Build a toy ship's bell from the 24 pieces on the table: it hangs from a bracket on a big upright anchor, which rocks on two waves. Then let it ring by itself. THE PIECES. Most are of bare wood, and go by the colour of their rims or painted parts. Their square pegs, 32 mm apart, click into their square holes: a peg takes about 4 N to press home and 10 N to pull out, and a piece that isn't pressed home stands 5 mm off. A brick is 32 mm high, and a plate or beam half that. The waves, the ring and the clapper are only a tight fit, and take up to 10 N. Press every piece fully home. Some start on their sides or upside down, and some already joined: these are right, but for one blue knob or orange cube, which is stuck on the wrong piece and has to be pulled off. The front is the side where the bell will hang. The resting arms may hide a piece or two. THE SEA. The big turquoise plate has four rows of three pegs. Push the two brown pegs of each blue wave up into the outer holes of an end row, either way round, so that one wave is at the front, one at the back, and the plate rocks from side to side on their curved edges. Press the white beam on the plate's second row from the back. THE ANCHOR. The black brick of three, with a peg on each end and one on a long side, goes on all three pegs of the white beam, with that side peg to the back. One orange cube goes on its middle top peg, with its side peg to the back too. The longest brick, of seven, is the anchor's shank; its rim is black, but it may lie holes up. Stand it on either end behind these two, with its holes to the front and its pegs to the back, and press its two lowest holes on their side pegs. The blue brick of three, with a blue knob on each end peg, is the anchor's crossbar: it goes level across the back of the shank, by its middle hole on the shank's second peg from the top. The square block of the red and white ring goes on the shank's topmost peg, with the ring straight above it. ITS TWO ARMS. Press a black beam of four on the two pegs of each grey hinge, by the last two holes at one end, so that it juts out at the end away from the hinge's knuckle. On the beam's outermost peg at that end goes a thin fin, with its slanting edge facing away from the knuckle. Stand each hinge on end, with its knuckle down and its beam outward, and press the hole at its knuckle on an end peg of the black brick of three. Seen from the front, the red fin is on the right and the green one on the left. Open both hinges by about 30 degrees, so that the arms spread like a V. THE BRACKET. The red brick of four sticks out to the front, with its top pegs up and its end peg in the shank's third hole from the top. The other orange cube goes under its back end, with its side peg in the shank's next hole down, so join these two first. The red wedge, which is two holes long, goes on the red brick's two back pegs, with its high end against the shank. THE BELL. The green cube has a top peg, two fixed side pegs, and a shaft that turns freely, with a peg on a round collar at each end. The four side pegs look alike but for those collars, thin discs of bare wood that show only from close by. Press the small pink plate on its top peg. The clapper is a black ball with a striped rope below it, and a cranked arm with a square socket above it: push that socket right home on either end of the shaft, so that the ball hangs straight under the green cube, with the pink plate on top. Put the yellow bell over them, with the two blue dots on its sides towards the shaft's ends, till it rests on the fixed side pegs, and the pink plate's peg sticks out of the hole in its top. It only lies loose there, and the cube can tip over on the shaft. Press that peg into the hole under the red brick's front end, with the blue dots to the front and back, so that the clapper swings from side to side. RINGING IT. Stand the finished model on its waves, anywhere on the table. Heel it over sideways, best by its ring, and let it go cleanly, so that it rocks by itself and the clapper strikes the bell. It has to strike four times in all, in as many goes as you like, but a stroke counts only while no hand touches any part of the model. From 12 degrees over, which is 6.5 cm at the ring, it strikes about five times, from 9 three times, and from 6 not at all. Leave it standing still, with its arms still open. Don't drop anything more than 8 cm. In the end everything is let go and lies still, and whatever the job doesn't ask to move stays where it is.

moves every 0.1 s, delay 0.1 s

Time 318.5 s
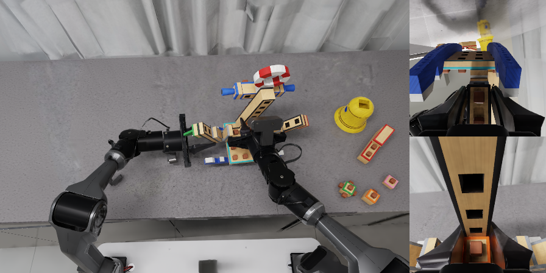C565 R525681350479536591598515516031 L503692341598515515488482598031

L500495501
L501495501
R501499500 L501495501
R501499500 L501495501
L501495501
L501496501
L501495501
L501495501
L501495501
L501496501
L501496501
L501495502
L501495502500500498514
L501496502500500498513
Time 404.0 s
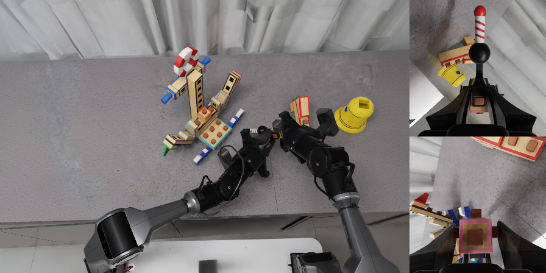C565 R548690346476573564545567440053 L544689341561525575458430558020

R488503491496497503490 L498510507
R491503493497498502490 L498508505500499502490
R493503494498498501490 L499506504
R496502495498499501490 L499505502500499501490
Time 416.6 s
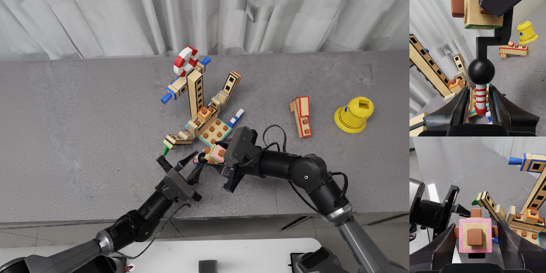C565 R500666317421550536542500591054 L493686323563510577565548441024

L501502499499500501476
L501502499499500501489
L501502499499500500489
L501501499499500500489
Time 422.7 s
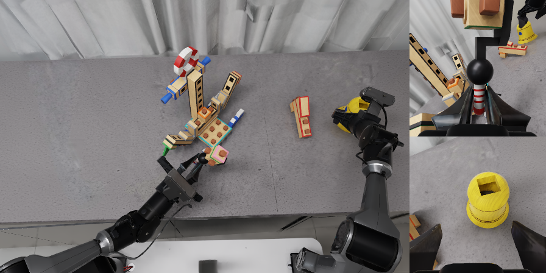C565 R610699359525574562590505457093 L494686323563511577565547440012

R516491507502503493500
R514489507503502493500
R513489507503502493500
R513489506503502493500
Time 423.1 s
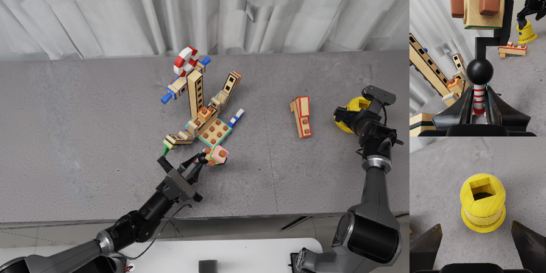C565 R613701361528575560588504454093 L494686323563511577565547440012

R513488506503502493500
R511486505503500493500
R509484503503499493500
R507483502503499493500
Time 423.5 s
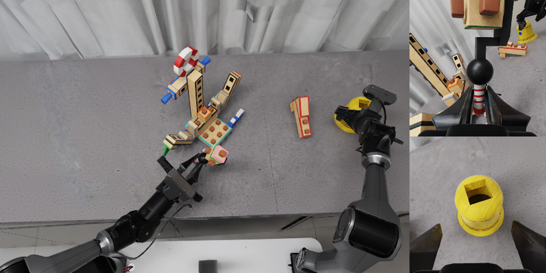C565 R614703362529575559587504451093 L494686323563511577565547440012

R507483501503499493500
R507483501503499493500
R507484501503499493500
R506485501503499494500
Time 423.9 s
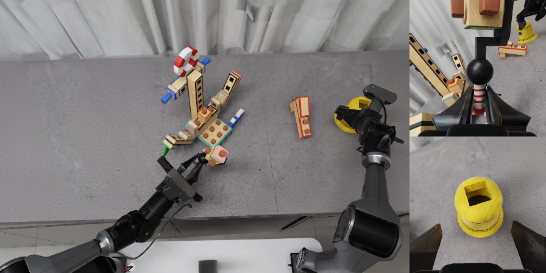C565 R615702362530575559587503452093 L494686323563511577565547440012

R504488501503500496500
R502490500502500497500
R501494500
R500498500
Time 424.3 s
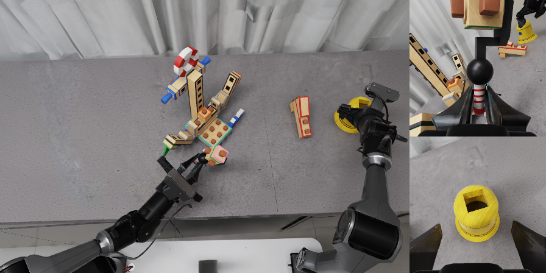C565 R616699363533572561588500452093 L494686323563511577565547440012

hold
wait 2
R502506506
R506512513500498500500
R509517518
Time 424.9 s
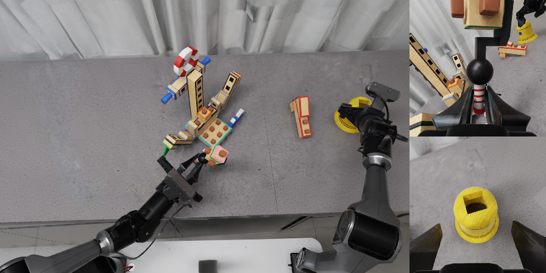C565 R617699364534571562588500452093 L494686323563511577565547440012

R510522518
R508518512
R507514510
R506511509
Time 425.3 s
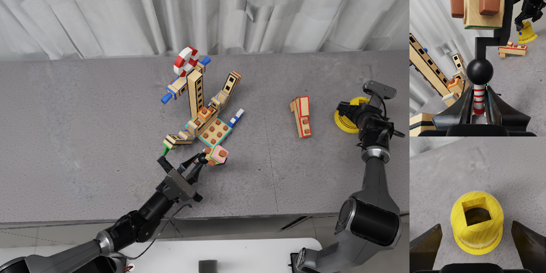C565 R619704368533571562589499454093 L494686323563511577565547440012

R506510509
R506510507
R505509505
R505508505
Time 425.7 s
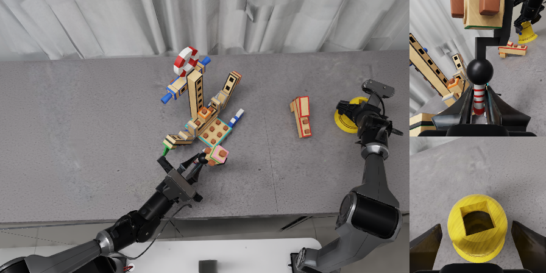C565 R620707371533571562589499454093 L494686323563511577565547440012

R505507505
R504507505
R504506504
R503505503
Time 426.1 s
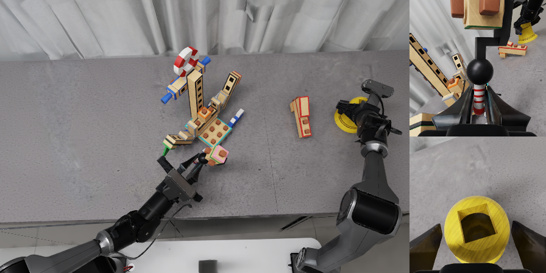C565 R621709373533571562589499454093 L494686323563511577565547440012

R503503502
R502501501
R502501500
R502501500
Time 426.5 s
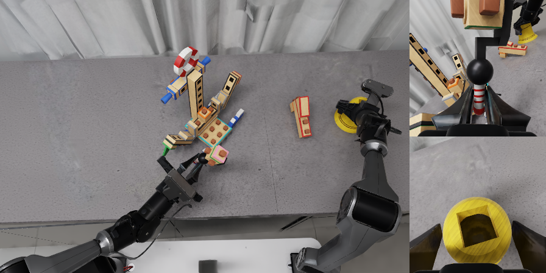C565 R621709373533571562589499454093 L494686323563511577565547440012

R502501500500501500460
R501501500500501500460
R501501500500500500460
R500501500500500500460
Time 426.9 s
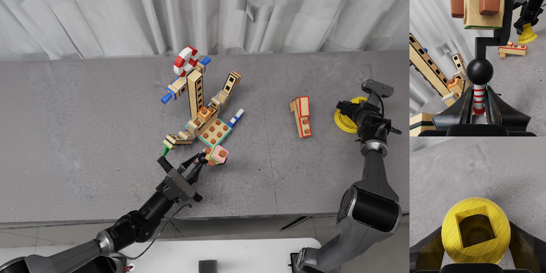C565 R622709373533571562588500453076 L494686323563511577565547440012

R500501500500500500460
R500501500500500500460
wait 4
R498488499 L509495509500498500490
R497475498500500501490 L518490518500496499490
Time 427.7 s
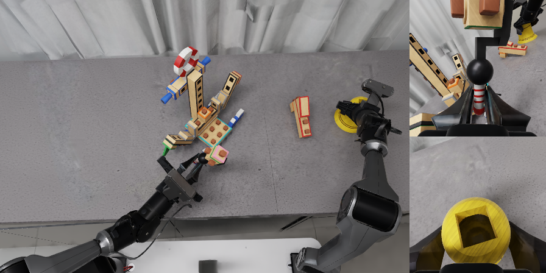C565 R622709373533571562588500453076 L494686323563511577565547441012

R487466494501500503490 L525489524500494499490
R477460491502500505490 L527491524500494498490
R475464491503499505490 L521494519500495498490
R469465491503499506490 L520496517500496498490
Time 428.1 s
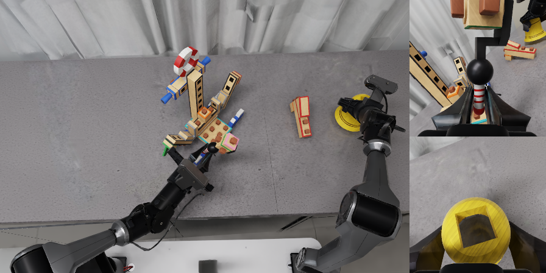C565 R619702372531573561588502453076 L501684330558511581568547444012

R466467490503499507490 L520497517501496498490
R463467489503499508490 L521497516501496498490
R462466489504499509490 L521498516501496498490
R461466488504500509490 L521499516501496498490
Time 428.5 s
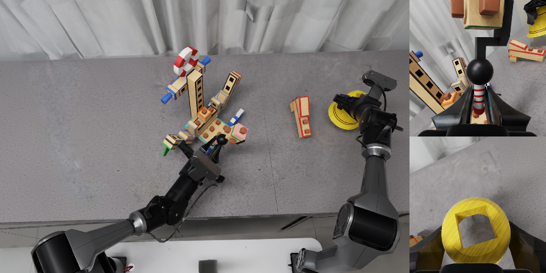C565 R609693369526573563589508454076 L507686337554511584572547448012

R462468488504500509490 L521499516501497498490
R461468488503500509490 L521500515501497498490
R462469488503499509490 L521500515501497498490
R462470488503499509490 L521499514502497497490
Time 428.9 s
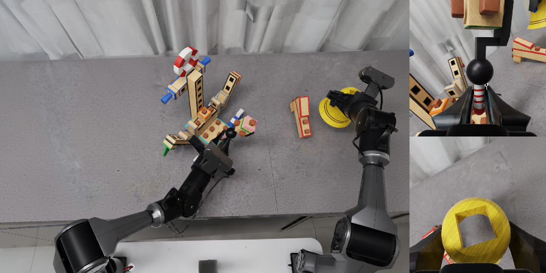C565 R598683365520573566588517455076 L513689343550511586574546451012

R462470487503499509490 L520500513502497497490
R462470487502499509490 L520500513502497497490
R463472488502499509490 L519499512502498497490
R463472488502499509490 L519499512502498497490
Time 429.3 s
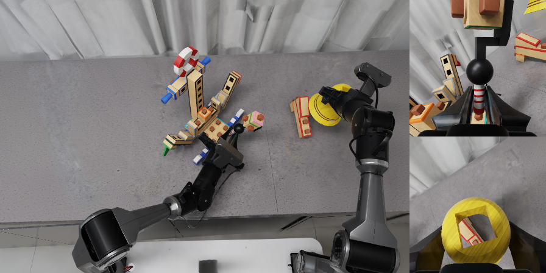C565 R587674361513572568587525457076 L519695349546511588576546455012

R463472487502499509490 L519499511502498497490
R464473487501499508490 L518498511502498497490
R465473487501500508490 L517497510503498496490
R466473487501500508490 L516497509503498496490
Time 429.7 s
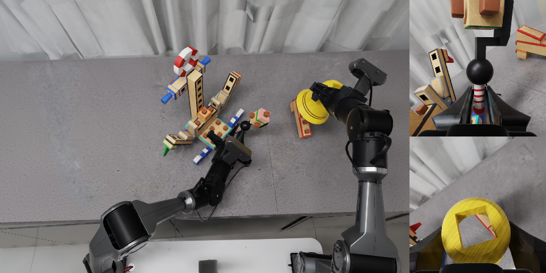C565 R576664358506571570585534459076 L524701354543511590578546458012

R468474487501500507490 L516495508503498496490
R469476488501500507490 L515492505502499496490
R472480489501500506490 L513488503502500496490
R476484491500500505490 L510484501503500496490
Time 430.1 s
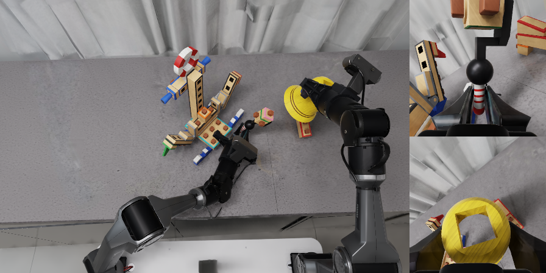C565 R565655354500569572582541461076 L528708358539511591579546460012

R482488493500500504490 L509481500503500496490
R485495496 L508476499503501496490
R487502498498501501490 L508473497503501496490
R489505499 L507471497503501497490
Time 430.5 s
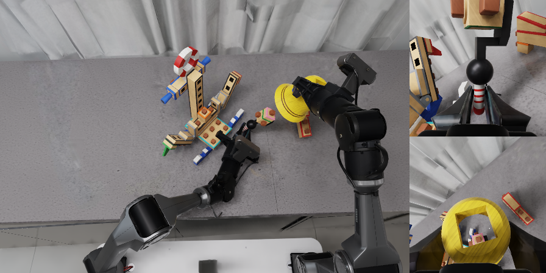C565 R558651351496568573580546462076 L530710360538510592580546462012

R493507500 L507472496503502497490
R496509502 L507472495502502497490
R497511502 L507472494502502497490
R497511503499501500490 L507472494502502497490
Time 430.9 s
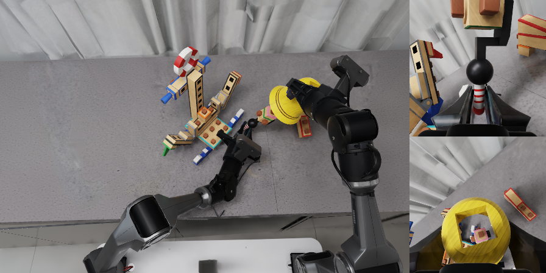C565 R555652351496569572580545461076 L530708360537509592581546463012

R497510504 L507472494502503497490
R499507504 L507473494502503497490
R500504503 L506474494502503497490
R500502502 L506474494502503497490
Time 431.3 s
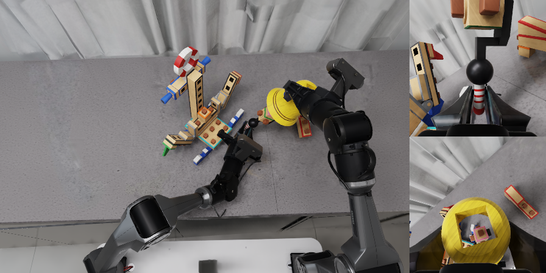C565 R554654351496570572579546460076 L531708360537509592581546463012

R501502502 L506474494502503497490
R501502502 L506474494502503496490
R501502502 L505476495502503497490
R500502502 L503482497501502497490
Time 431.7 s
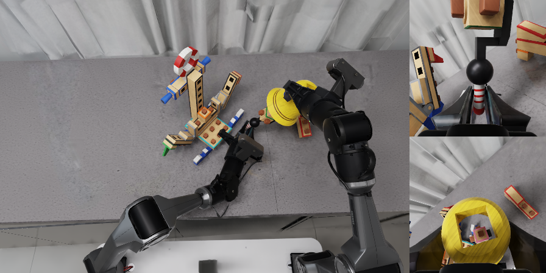C565 R554654351496569572579546460076 L532705359538508592581546462012

R500502502 L502490499
R500503502 L502497499
R500503502
R500502501
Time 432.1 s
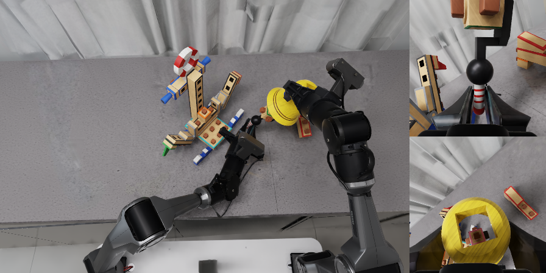C565 R554654351497569572580546460076 L532701359539507592581544462012

hold
hold
R498505505498501498490
R496510509497501496490
R492518509498503496490
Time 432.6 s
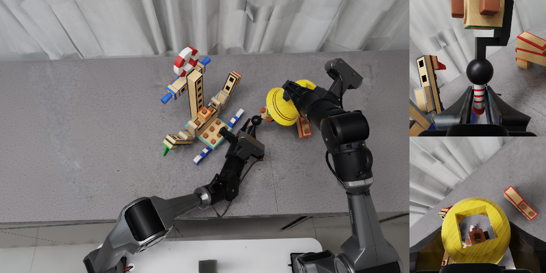C565 R554655352498570571580544459076 L532701359540507592581544462012

R490523506500504496490
R488526504502504497490
R488526503503503498490
R489521502504502499490
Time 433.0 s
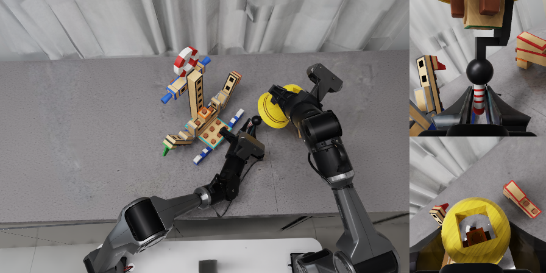C565 R549665354503571570581540456076 L533701359540507592581544462012

R492515501504501500490
R495510500504501499490
R499503499503501499490
R502500498506503496490
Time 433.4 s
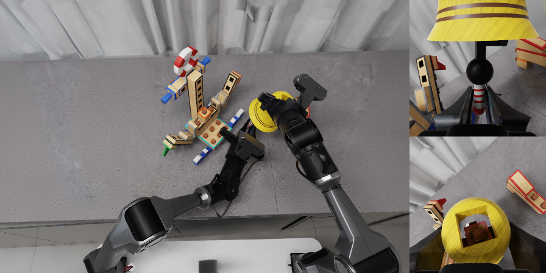C565 R545673355503570571580541456076 L533701359540507592581544461012

R504498498509505493490
R505499498512506491490
R506499498513507490490
R506498499510506493490
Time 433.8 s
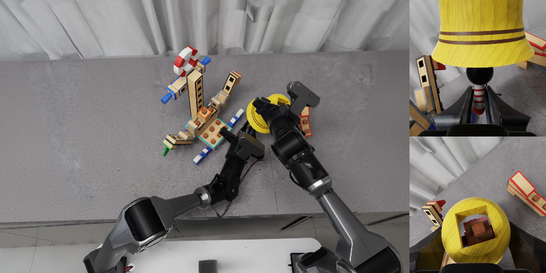C565 R543676355509564576581540457076 L533701359540507592581544461012

R506498499507505495490
R507497499504504496490
R508499499503503495490
R509499499502503495490
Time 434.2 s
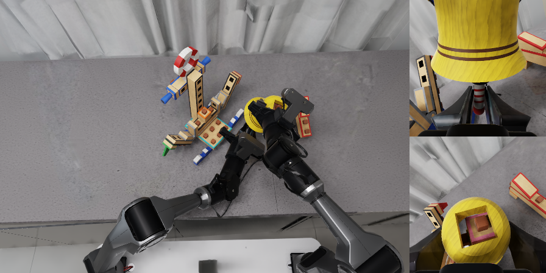C565 R542677355512558580581542458076 L533701359540507592581544461012

R510499499501503495490
R511498499501503495490
R511498498501503495490
R511497498501503495490
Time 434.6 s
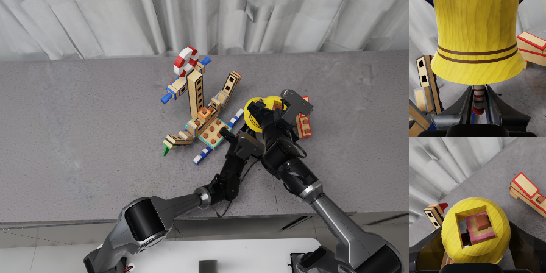C565 R541677356512558581581542458076 L533701359540507592581544461012

R510497498500503496490
R510498498500503496490
R510498498500503496490
R509498498500502497490
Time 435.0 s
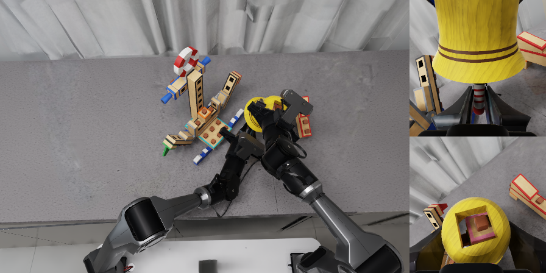C565 R542677356513557581581541458076 L533701359540507591581544461012

R507499498
R504499499
R503499499
R503498500
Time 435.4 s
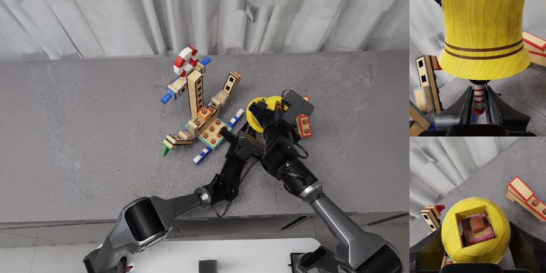C565 R543677355515557581581539457076 L533701359540507591581544461012

R502498500
hold
hold
hold
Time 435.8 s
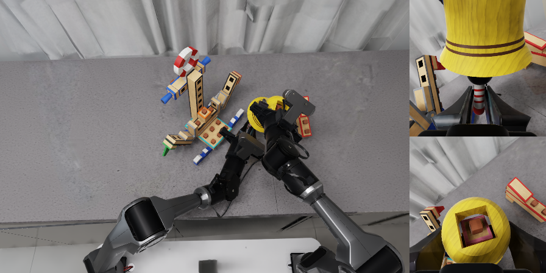C565 R544677355516557581581540457076 L533701358540507591581544461012

hold
R500500500503501499490
R499501500505502498490
R499501500505502499490
R499501501503502500490
R499501502
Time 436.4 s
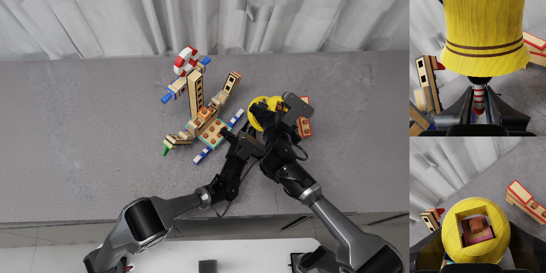C565 R544677355518553583581540457076 L533701358540507591581544461012

R500501503499500500490
R499502503494498501490
R499502503489496502490
R498504502484493503490
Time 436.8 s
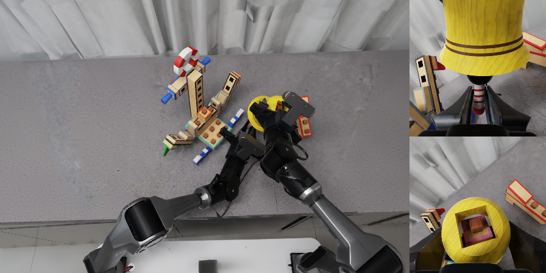C565 R544676355517555582581540457076 L533701358540507591581544461012

R497506501480492504490
R496508500478491504490
R495510499477491505490
R493510499479491505490
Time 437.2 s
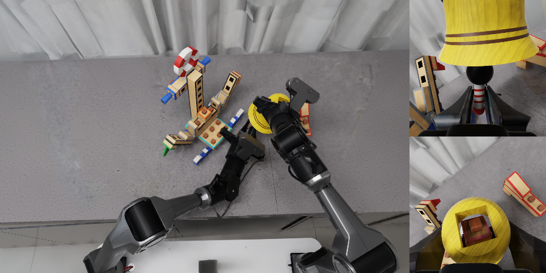C565 R545676356509571570583534455076 L533701358540507591581544461012

R491511499480491506490 L498500501
R489511499488493506490 L498500501
R488511499495495507490
R488508500505498508490
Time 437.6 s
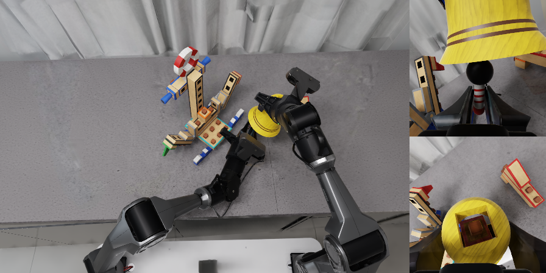C565 R544678355503582557585528455076 L533701358540507591581544461012

R489505501513500508490
R489501502518502509490
R490497502520504509490
R490496503514502507490 L499498501
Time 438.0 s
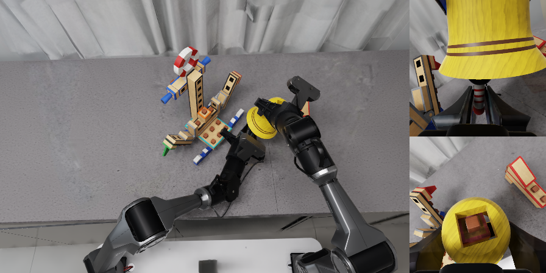C565 R544680354500575566583536458076 L533702358541508591580544461012

R490497503508501506490 L499498501
R491497503504499504490
R491497503503499504490
R491497503503499504490
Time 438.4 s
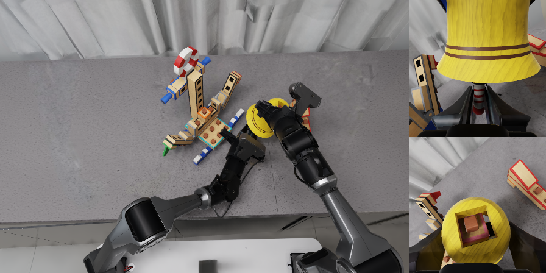C565 R544680354501570571581541458076 L533702358541508591581544460012

R491498503502498504490
R492498503502498504490
R493499502501499503490
R495499501
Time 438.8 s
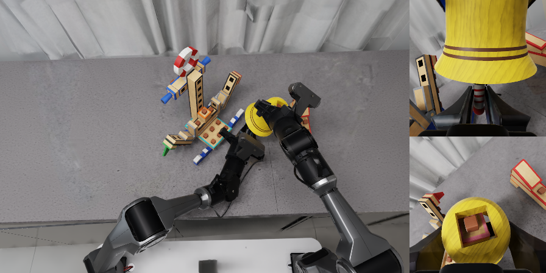C565 R543680355499569572581543460076 L533701358540507592581544461012

R497500500 L502500499
R497500500 L502500499
R498500500 L502500499
L502501499
